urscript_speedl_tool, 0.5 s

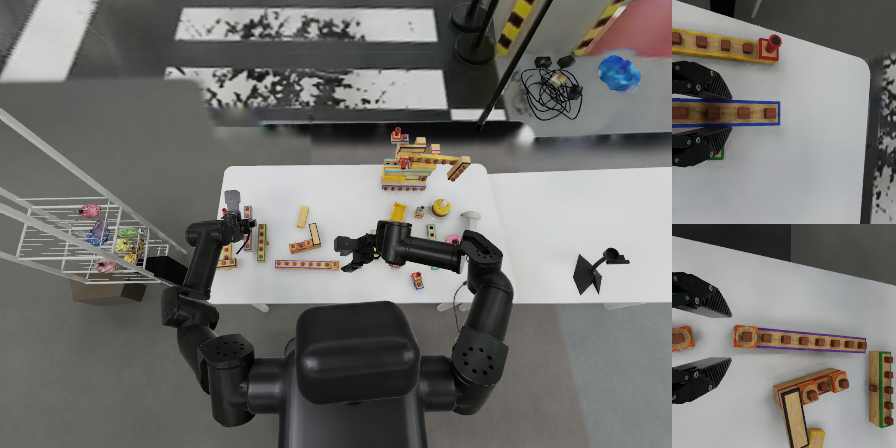R 22 1265 344, -45 89 -2, -4 0 100, 48. L -366 1266 506, -5 89 45, 100 0 10, 31. Camera 1337, -1 93 37, 100 1 0

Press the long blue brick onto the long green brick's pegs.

speedl(in_tool([-0.101, 0.005, -0.026, 0.15, 0.02, -0.32]), a=5) # right
rq_move(136) # right
speedl(in_tool([-0.065, 0.070, -0.085, -0.03, -0.01, 0.07]), a=5) # left
rq_move(255) # left
